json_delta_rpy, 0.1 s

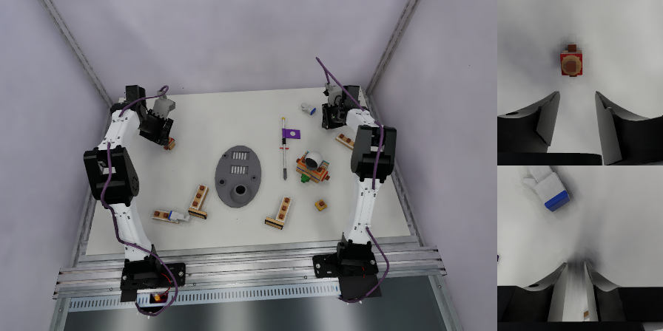R 562 -351 19, 64 19 -74, 24 -97 -3, 26. L 472 304 88, 38 -25 -89, -55 -84 1, 49. Camera -179 4 974, 50 -2 -86, -6 -100 -1

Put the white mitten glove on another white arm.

{"right": {"position": {"x": 4.1, "y": 0.7, "z": -0.4}, "rotation": {"roll": 0.6, "pitch": -1.2, "yaw": 3.3}}, "left": {"position": {"x": 0.7, "y": 0.0, "z": 1.5}, "rotation": {"roll": 0.1, "pitch": -0.3, "yaw": 0.1}, "grip": 0.53}}
